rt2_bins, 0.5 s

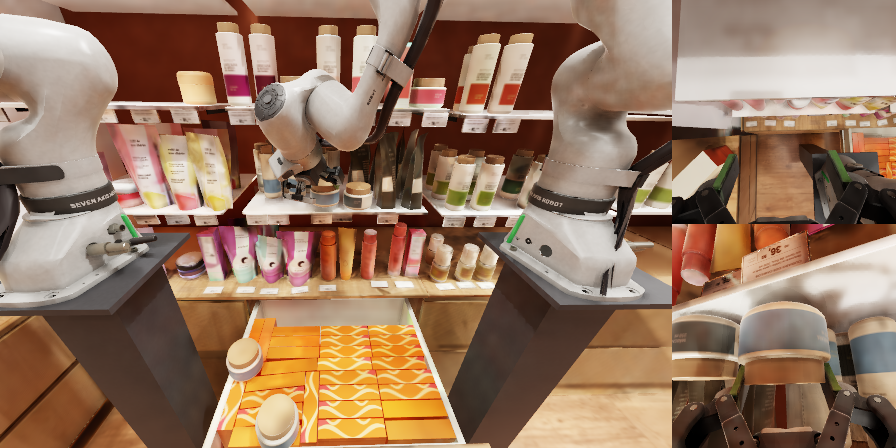R 280 9 621, 69 -28 -67, 37 93 0, 76. L 137 683 956, 49 -1 -87, 1 -100 2, 91. Camera -427 -3 851, 89 -3 -46, -2 -100 1

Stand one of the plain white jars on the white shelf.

0 128 128 127 128 128 128 156 128 128 128 128 128 128 0
